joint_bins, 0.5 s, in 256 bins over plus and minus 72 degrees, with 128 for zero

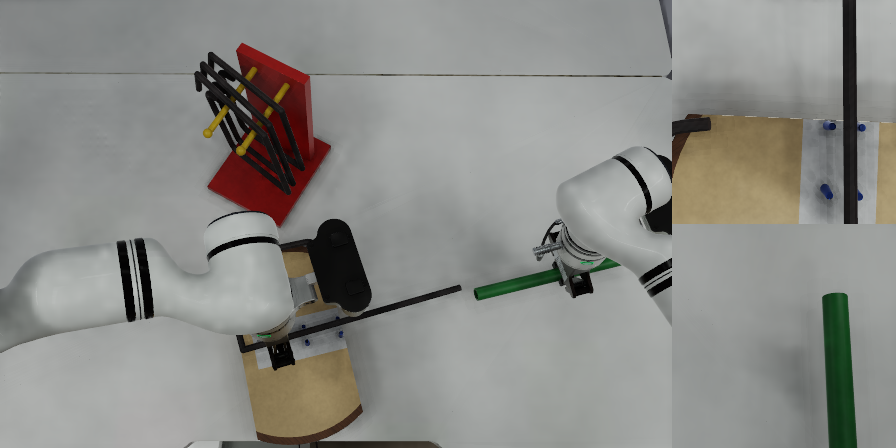R joints 42 97 -108 -61 -144 -89 281, 379 -321 63, 5 -21 -98, -97 -23 0, 18. L joints -72 -99 148 78 107 74 -183, 284 65 89, -1 1 -100, -96 -28 1, 8. Camera 156 -1 864, 34 -1 -94, 0 -100 1

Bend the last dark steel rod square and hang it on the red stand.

128 128 128 128 128 128 128 0 125 126 127 123 127 128 133 0
